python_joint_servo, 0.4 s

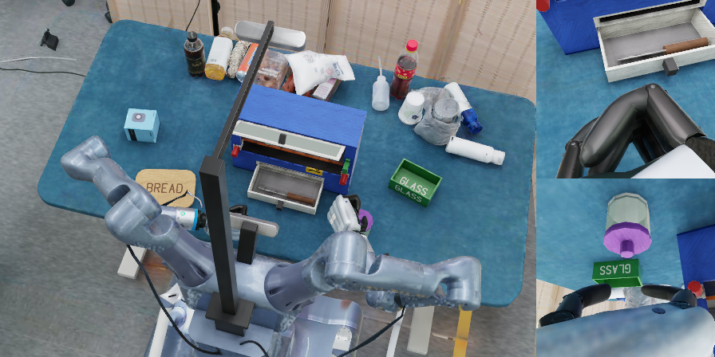R joints 9 -73 3 -121 86 -58 -292, 295 -227 138, 60 -36 -72, 50 87 -2, 33, tips -2 93 120, -15 122 146, -20 78 90, -37 80 83, -54 81 72. L joints -37 -86 12 -92 120 58 89, 246 80 69, 72 -15 -68, -25 -97 -5, 24, tips -1 96 120, 19 117 149, 19 79 82, 36 83 73, 54 83 67. Camera -562 -215 1787, 47 13 -87, 26 -96 0
right.servo_j([0.151, -1.278, 0.047, -2.108, 1.503, -1.020, -5.096])
right.gripper.move(0.033)
right.move_thumb(-0.002, 0.093, 0.120)
right.move_index(-0.015, 0.122, 0.146)
right.move_middle(-0.020, 0.078, 0.090)
right.move_ring(-0.037, 0.080, 0.083)
right.move_little(-0.054, 0.081, 0.072)
left.servo_j([-0.653, -1.507, 0.206, -1.601, 2.098, 1.015, 1.562])
left.gripper.move(0.024)
left.move_thumb(-0.001, 0.096, 0.120)
left.move_index(0.019, 0.117, 0.149)
left.move_middle(0.019, 0.079, 0.082)
left.move_ring(0.036, 0.083, 0.073)
left.move_little(0.054, 0.083, 0.067)

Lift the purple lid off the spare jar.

right.servo_j([0.016, -1.698, 0.056, -1.796, 1.450, -1.166, -5.338])
right.gripper.move(0.040)
right.move_thumb(-0.002, 0.094, 0.119)
left.gripper.move(0.029)
left.move_index(0.019, 0.116, 0.149)
